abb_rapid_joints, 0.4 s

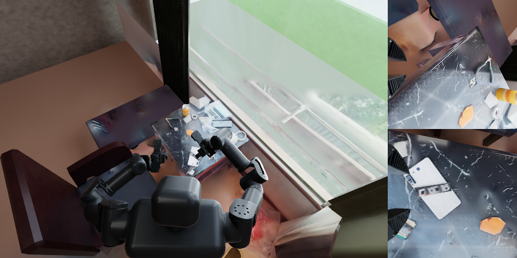R joints -55 -28 49 -91 -79 89 -27, 491 -107 142, 26 17 -95, 68 -73 5, 49. L joints -28 42 -44 -113 91 39 65, 490 149 133, 64 -3 -77, -5 -100 0, 19. Camera -100 -40 1354, 54 -1 -84, 2 -100 3
T_ROB_R: MoveAbsJ [-54.8,-28.4,48.7,-91.0,-79.4,88.9,-26.8], vmax, fine, tool0;
T_ROB_R: g_MoveTo 49.0;
T_ROB_L: MoveAbsJ [-28.1,42.0,-44.2,-113.3,90.7,39.1,65.2], vmax, fine, tool0;
T_ROB_L: g_MoveTo 18.8;

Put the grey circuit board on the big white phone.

T_ROB_R: MoveAbsJ [-62.6,-28.6,66.6,-85.1,-66.1,74.5,-4.9], vmax, fine, tool0;
T_ROB_R: g_MoveTo 40.2;
T_ROB_L: MoveAbsJ [-28.1,42.0,-44.1,-113.3,90.7,39.1,65.0], vmax, fine, tool0;
T_ROB_L: g_MoveTo 18.7;
